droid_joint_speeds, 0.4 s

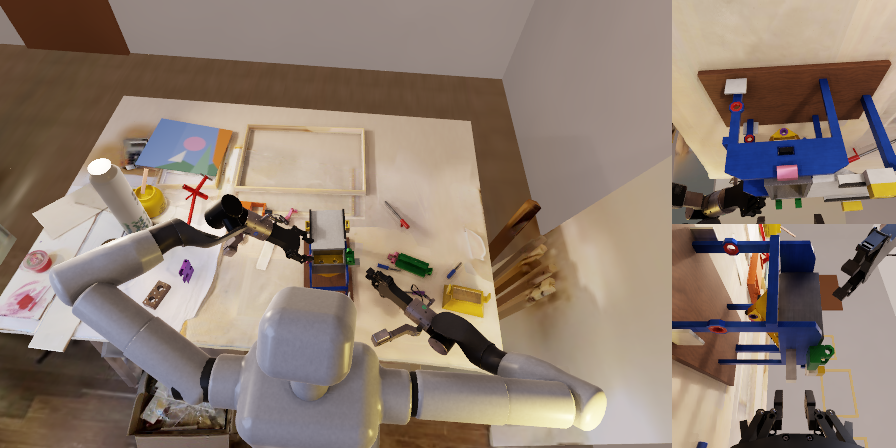R joints 18 89 -61 -129 -32 -3 -32, 352 -130 123, 64 77 -1, 1 0 100, 20. L joints -133 55 127 -111 97 -26 42, 375 51 205, 7 -73 -68, 100 8 2, 48. Camera -195 -36 1152, 57 1 -82, 6 -100 3

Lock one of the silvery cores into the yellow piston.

[-0.01, 0.03, 0.00, 0.00, 0.04, -0.04, -0.02, 0.55, 0.00, 0.00, 0.00, 0.00, 0.00, 0.00, 0.00, 0.33]
